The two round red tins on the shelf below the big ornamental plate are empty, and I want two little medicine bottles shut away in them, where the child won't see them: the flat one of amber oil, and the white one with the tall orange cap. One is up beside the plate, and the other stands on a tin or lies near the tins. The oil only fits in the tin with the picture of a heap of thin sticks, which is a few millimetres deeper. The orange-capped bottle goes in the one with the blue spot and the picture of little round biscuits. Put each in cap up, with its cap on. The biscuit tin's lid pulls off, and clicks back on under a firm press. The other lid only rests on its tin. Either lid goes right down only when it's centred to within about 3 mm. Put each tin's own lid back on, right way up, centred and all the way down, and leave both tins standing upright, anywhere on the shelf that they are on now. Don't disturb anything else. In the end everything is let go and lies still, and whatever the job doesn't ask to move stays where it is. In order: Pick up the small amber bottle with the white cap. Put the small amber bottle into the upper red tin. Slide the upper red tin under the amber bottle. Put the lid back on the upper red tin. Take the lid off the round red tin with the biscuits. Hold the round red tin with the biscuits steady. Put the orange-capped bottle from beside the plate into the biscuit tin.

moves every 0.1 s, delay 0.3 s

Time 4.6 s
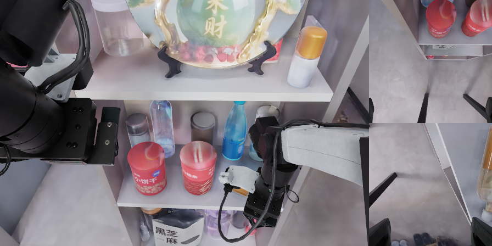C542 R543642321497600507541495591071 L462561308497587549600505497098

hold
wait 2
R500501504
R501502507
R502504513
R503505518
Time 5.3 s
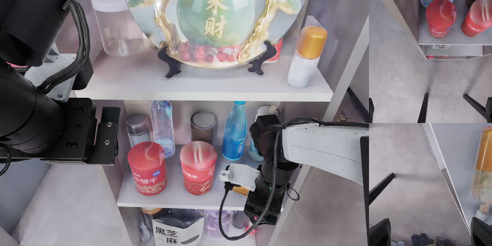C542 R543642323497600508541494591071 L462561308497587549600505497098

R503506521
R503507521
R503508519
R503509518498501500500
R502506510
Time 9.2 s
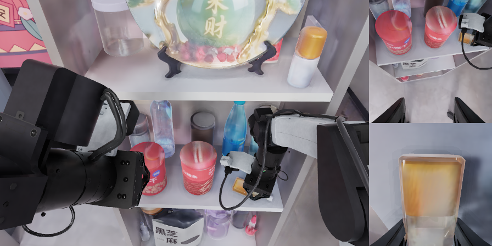C542 R546652341497600508542494590041 L479579309524575561596488476042

R494479483 L528520488504511490500
R492474477 L532519491506512488500
R492473479 L528517490504511490500
R489471478503501501490 L528521488503511490500
R486473472503502501490 L532520491506512488500
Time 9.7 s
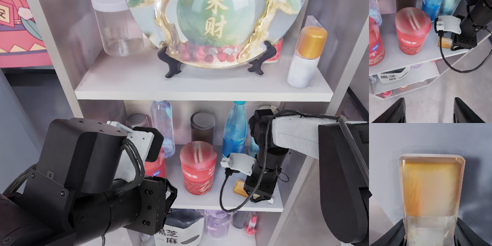C542 R547652338497600506542496591041 L490588309541564565591479463042

R487476474502502501490 L527520490504511491500
R488478475502506503490 L528526488502512492500
R489481474501511505490 L532525490504513490500
R490483476500511505490 L527523489502512492500
R489482476500515508490 L527529487501512493500
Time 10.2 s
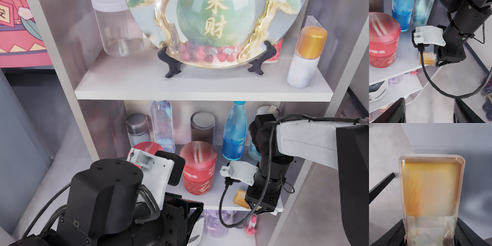C542 R544646327497600505543496590041 L502597309559549564581472448042

R489483475500518510490 L531526489504513490500
R490484480500515508490 L524522488502511494500
R491484481499517509490 L516523487498509498500
R491485478498520510490 L515510490501508496500
R490485474496523512490 L513505492501506496500
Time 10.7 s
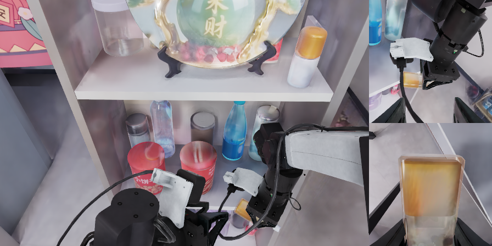C542 R543644318494600503557501582041 L513606309571535561570468436042

R491484475496524512490 L508507491499505499500
R492484478496525512490 L505502492499503499500
R492484479495526512490 L505499494500503498500
R492484481495526512490 L504499494500503499500
R492485482494526513490 L504500494
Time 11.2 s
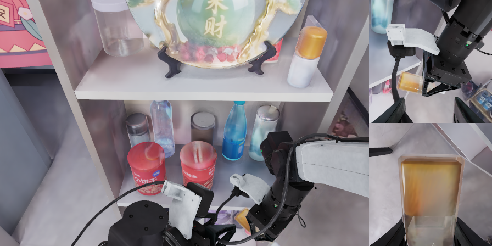C542 R539642308484599500576512564041 L516611307575533557566466433042

R492486484493525513490 L503500495
R491486485493525513490 L502500497
R491486486492525512490 L501499498
R491485486492524512490
R492485488492524512490
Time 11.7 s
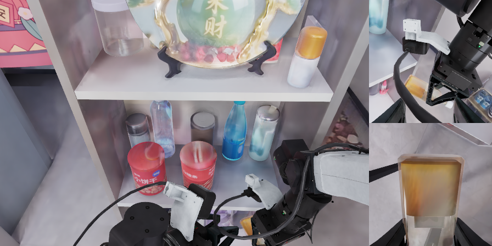C542 R537639303474597498588524540041 L517610306577533555564466431042

R492486487491524513490
R492486489490524513490
R492486490489524513490
R492485491489523512490
R492485491489523512490 L500498500
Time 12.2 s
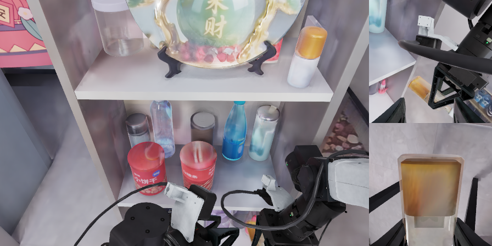C542 R534636301463593497592537510041 L517611306577533555564466431042

R492485492489522513490 L500498500
R492486493488522513490
R492486494488522513490
R491486494487522513490
R492486495486522513490
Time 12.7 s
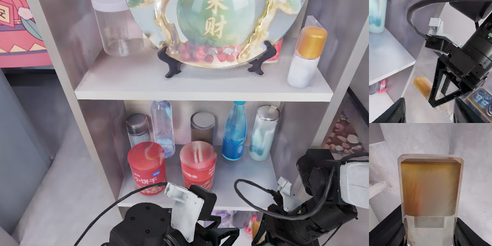C542 R533633301452588497586546479041 L517611306577533554564466431042

R492486496486521513490
R492487497485521514490
R492488497484521514490
R492489498483521514490
R492490499482521514490
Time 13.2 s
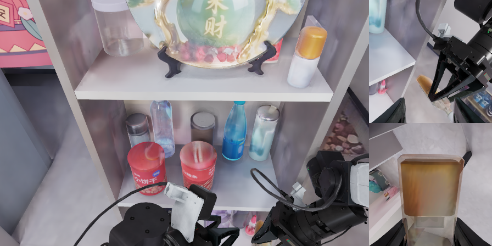C542 R532630303441581499570550449041 L517610306577533555563466431042

R492490500482520514490
R493489501482520515490
R493488503482520515490
R494488505482520515490
R493487506482519515490
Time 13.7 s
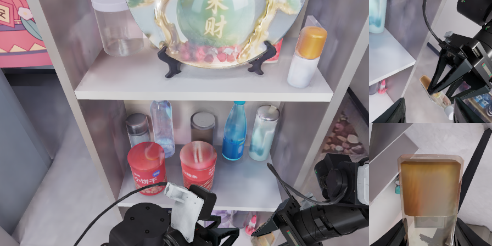C542 R532628306431573500548546425041 L517610306577533555563466431042

R494486507482519515490
R494485508483519515490
R495485509483518515490
R494485508482518515490
R495486508482517515490
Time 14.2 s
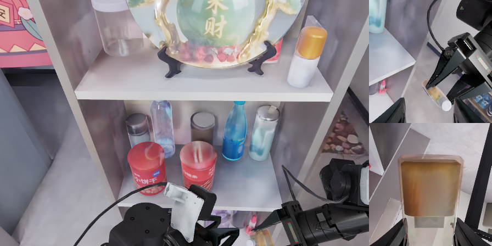C542 R532626308423564502526534409041 L517610306577533555563466431042

R495485508482517515490
R496485508482517515490
R496485508482516516490
R495486507482516516490
R495486505481515516490
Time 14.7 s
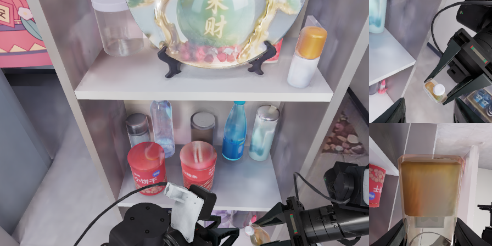C542 R532625311416554506502514401041 L517610306577533555563466431042

R495486503480515517490
R495487499479515517490
R495489498479514518490
R494490495481511516490
R495490496484509514490
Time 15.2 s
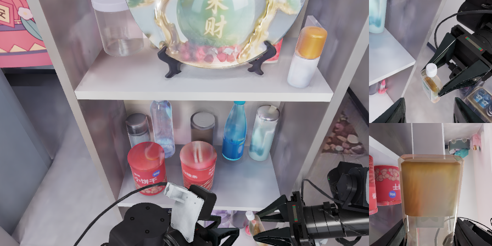C542 R533623315411545512483494402041 L517610306577533555563466431042

R495492496489506510490
R496493496493504508490
R497494495495503507490
R497494495496502506490
R497494496497502505490
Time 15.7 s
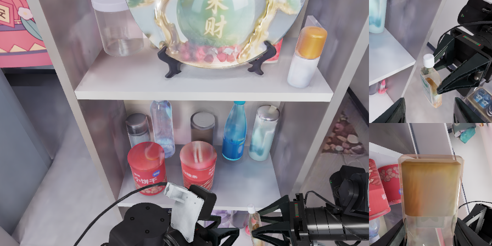C542 R533622316409537516474476406041 L517610306577533555563466431042

R497494497498501504490
R498495498
R499496499
R500497500
R500498500
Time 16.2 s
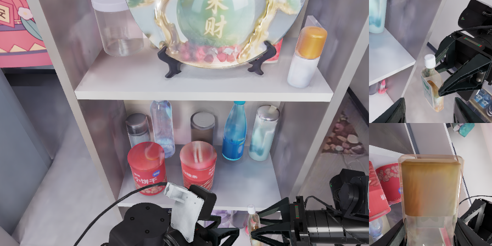C542 R533622315407534516473471408041 L517610306577533555563466431042

R500498500
hold
hold
hold
hold
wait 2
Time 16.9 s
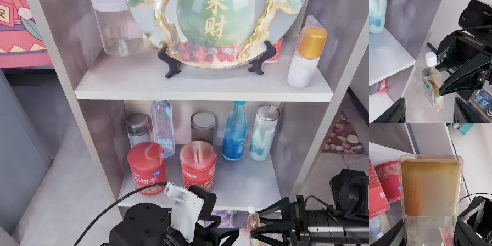C542 R532621315407533517473471408041 L517610306577533555563466431042

hold
L501500502
L503499503499500499500
L507498505
L511497508499499498500
L517497513
L520496517499499498500
L522497519
L521497519
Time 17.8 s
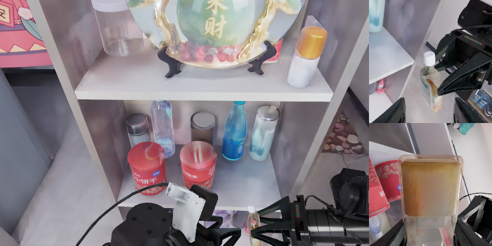C542 R532621315407533517473471408041 L519611306578533554563464431042

L517498516
L514499514
L513499513
L513499512
L513498512
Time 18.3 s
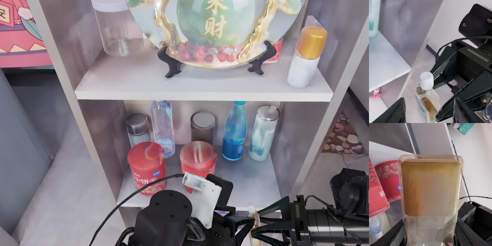C542 R532621315407533517473471408041 L525611311578532554563463432042

L511499511
L511499511
L511500511
L510499509
L507499507
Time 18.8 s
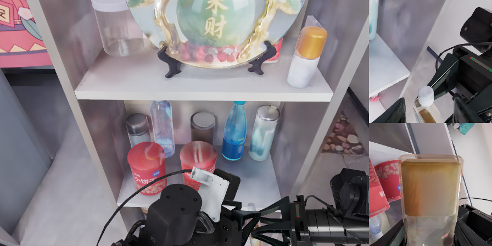C542 R532621315407533517473471408041 L529611313578532554563463432042

L505500506
L505499506
L505499506
L505499506
L504500504
L502501502
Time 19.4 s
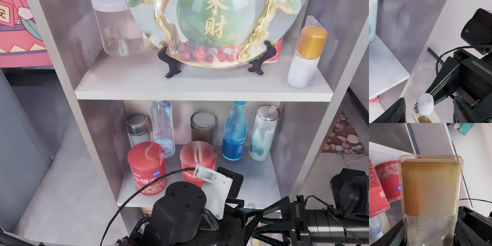C542 R532621315407533517473471408041 L530611315578532554563463432042

hold
hold
hold
hold
L500500500500500500465
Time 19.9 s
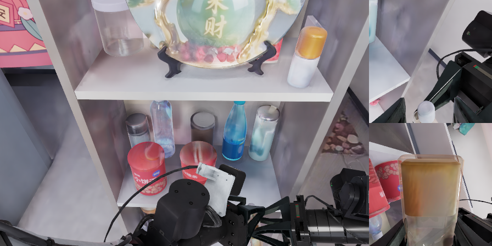C542 R532621315407533517473471408041 L531611316578532554563463432042

L500500500500500500465
L500500500500500500485
L500499499500501500495
L500499499500501500495
L501499499500501499495
hold
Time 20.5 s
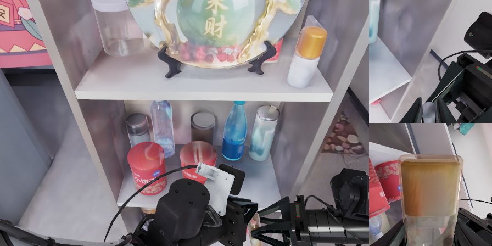C542 R532621315407533517473471408041 L531611316577532555564463433013

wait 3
R500500500500500500521
R500500500500500500521
R500500500500500500514
hold
L498500502
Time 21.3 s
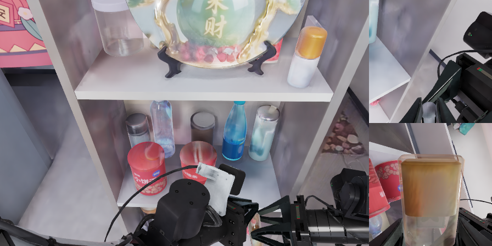C542 R533621315407533517473471408054 L531611316578532554563462432013

L498500502
L498500502
hold
R503499499
R506498499
R517494499502500499500
R526491500505499498500
R526494505512497494536 L496500501501498501490
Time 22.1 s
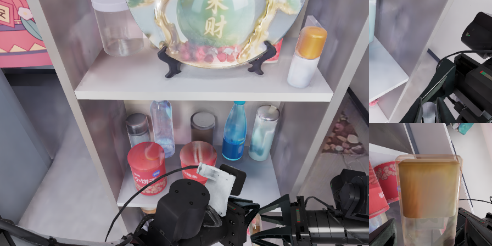C542 R532621314407533516473469409061 L531611315578532554562462432013

R520501507517494490536 L492500503501497502490
R508508506518491486517 L485498505502496503490
R502510506518490483500 L477497506503494504490
R498509507519490481500 L466493509506492505490
R495506504518490481500 L459490509508490506490
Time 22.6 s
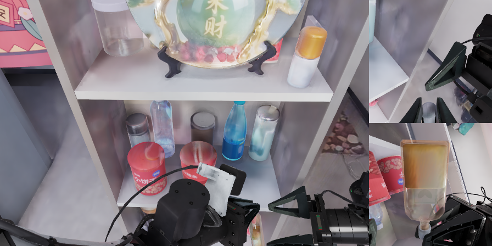C542 R539616313407534517474474407096 L531611316578532554563462432013

R493508501515490482500 L454491510509489507490
R493511500513491482500 L453492510509488508490
R495510500509493486500 L463495508507491507490
R496509499509494486500 L463495507507491508490
R496510501511493485500 L459495508508491508490
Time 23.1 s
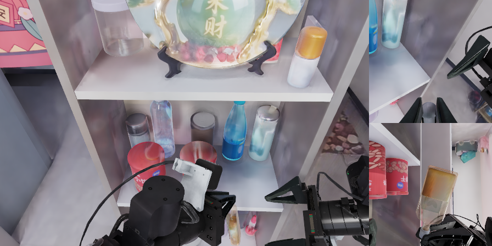C542 R537616315414549518482504402097 L518608319570532564571469437013

R497508501509494487500 L465496506507492507490
R496508502510493486500 L464496506507491508490
R497510503512493485500 L460497506507491508490
R497509502510494487500 L465497504506492507490
R497508502510494486500 L463496505506491508490
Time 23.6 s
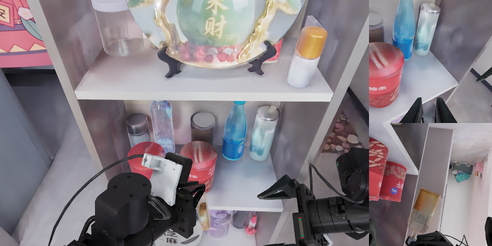C542 R535617315421559519491520402097 L504605323560530574580480444013

R497509503512493485500 L461496505506491508490
R497508503510494487500 L466498504505492507490
R498508503511494485500 L466498504505492508490
R497509504513493483500 L464499504505492508490
R496509505516492481500 L463498504506492508490
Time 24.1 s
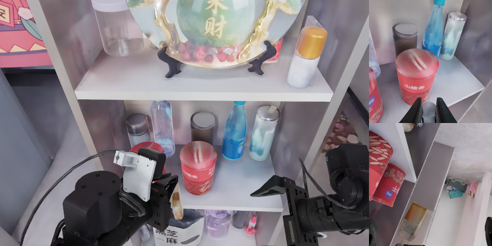C542 R532618316429566522503535406097 L490602327548528583588489453013

R497509506517492480500 L468498502505493507490
R498510506516492480500 L478499500504495506490
R498510506516492479500 L484498499504497505490
R499510507516492479500 L490500498502498504490
R499510507517493479500 L493501497501499503490
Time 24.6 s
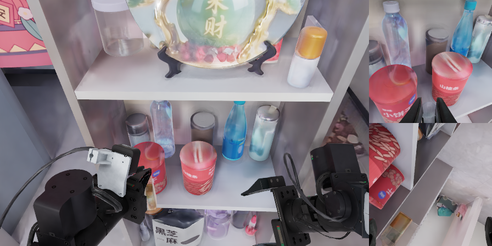C542 R528620317439573530519550416097 L477600330537526589593498463013

R500509508517493479500 L495501496
R500509507517493479500 L495501496
R500508508517493478500 L496501496
R500508509517493478500 L497501496
R500507509517493478500 L497502497
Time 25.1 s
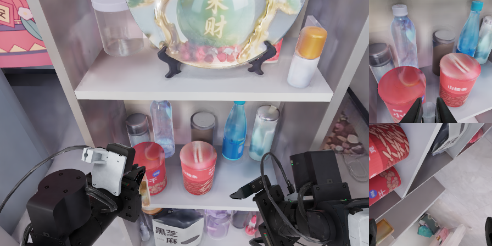C542 R524622318450577540540562432097 L475599330534525591593501464013

R501507509518493478500 L498503498
R501507509518494478500 L499503499
R501507509518494478500
R501507509517494478500
R502509509516494477500
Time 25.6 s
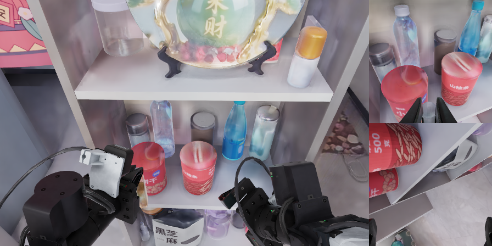C542 R520624319461575553560564453097 L474600329534525591593503465013

R502511509516494477500
R502514508515494476500
R502516506514495476500
R501515507515495476500
R501515507515495477500
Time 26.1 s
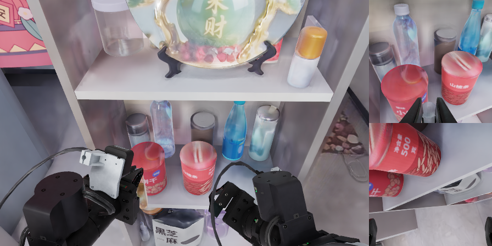C542 R517624322469566568577559477097 L474600329534525591593503464013

R502516506514495476500
R501516506514495476500
R501515506514495476500
R500515506514495476500
R500515506514495476500
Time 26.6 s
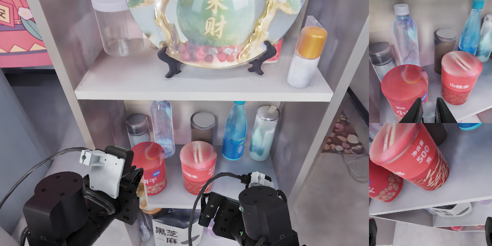C542 R514627325475554580590544498097 L474600329534525591593503464013

R500516506514495476500
R499516505514495475500
R499517506512495476500
R498516507511495478500
R499513510507497483500
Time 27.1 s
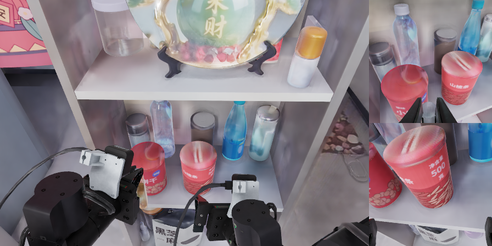C542 R512629329477538589596522515097 L474600329534525591593503464013

R499510513504499488500
R498504516504501493500
R499503516503502495500
R500504513502502496500
R500503513502502497500
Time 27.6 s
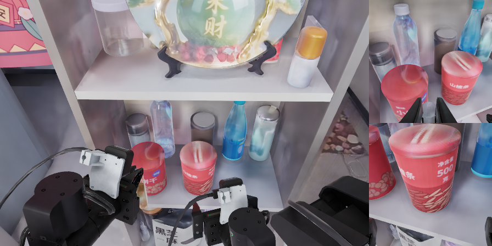C542 R511633331477533592597502524097 L474600329534525591593503464013

R500505513501502497500
R500506511500502497500
R501506509500502498500
R502506507
R503507507
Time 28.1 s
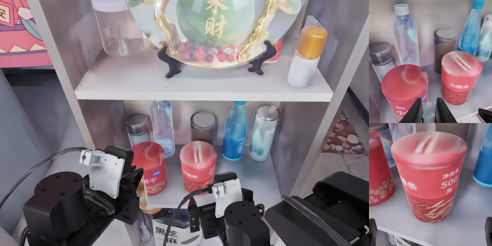C542 R509632335477531592597499525097 L474600329534525591593503464013

R503506506
R503506506
R503503505
R503501504
R503499503
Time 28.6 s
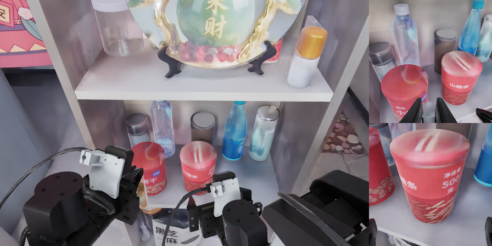C542 R509634335477532592597498525097 L474600329534525591593503464013

R502499502
R502500501
hold
hold
hold
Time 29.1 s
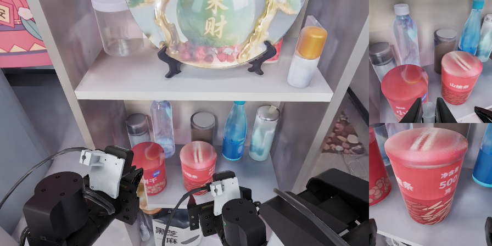C542 R510634337478531592597497524097 L474600329534525591593503464013

hold
R499501502
R497501504
R495503510
R493504515
R492506520
R492506522
R492504524
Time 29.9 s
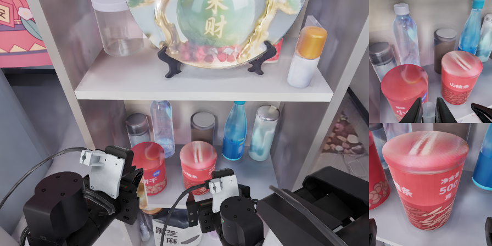C542 R509634339479530593597497523097 L474600329534525591593503464013

R492503523
R493502518
R493502515
R493503512
R493504510
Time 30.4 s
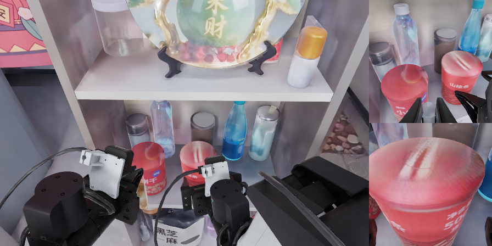C542 R506635349480530593598497522097 L474600329534525591593503464013

R493504508
R494503507
R495503505
R495503505
R495503506
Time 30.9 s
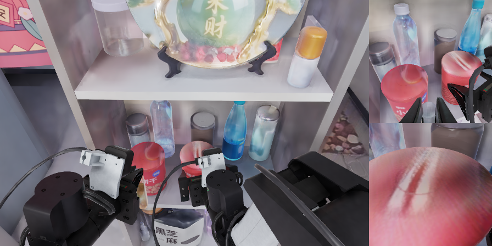C542 R505635355481530593598497521097 L474600329534525591593503464013

R495504506
R496503503
R497504501
R497504499
R497504499
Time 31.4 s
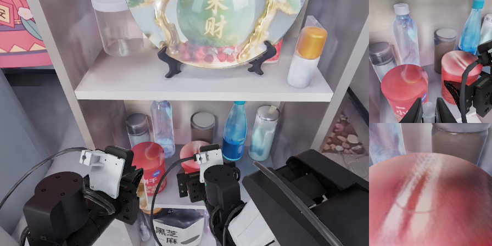C542 R504635358481530594598497521097 L474600329534525591593503464013

R497504499
R497504499
R497503499
R497502499
R497500500
hold
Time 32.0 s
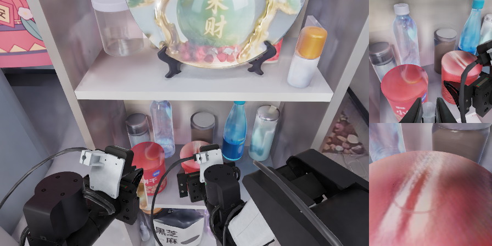C542 R504636358481531593598497521097 L474600329534525591593503464013

hold
hold
hold
R500500499500500500482
R500500500500500500482
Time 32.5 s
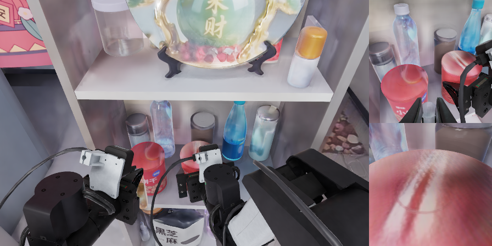C542 R504636357479531593597497523097 L474600329534525591593503464013

R500500500500500500491
R500500500500500500491
R501500500500501500491
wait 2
R500498499
R500497499
R502493499
R505489499500502500490
R514486499500505500490
R524485499500509500490
R538485498501514500490
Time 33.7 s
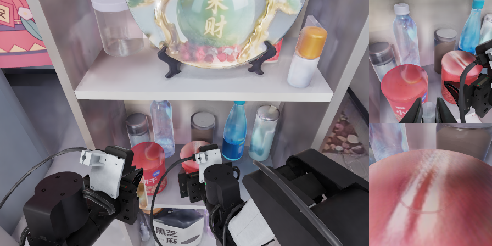C542 R503636357479532593597497523088 L474600329534525591593503464013

R550486498502518500490
R556485498503521500490
R557485498503522500490
R555485497503521500490
R550485497503520500490
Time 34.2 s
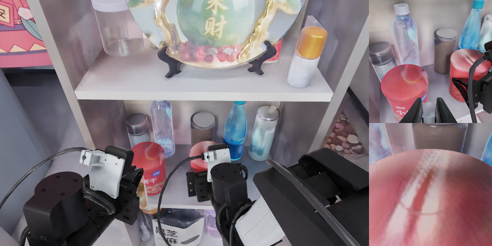C542 R511636357487534593599497515088 L474600329534525591593503464013

R542485497503517500490
R536486497503515500490
R531486496503513500490
R529487496503512500490
R526488496503510500490
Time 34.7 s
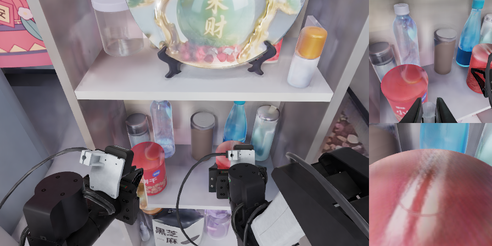C542 R527636358506534594600496495088 L474600329534525591593503464013

R522490496503509500490
R519493495503508500490
R517494495503507500490
R514497496503506500490
R512499497502505500490
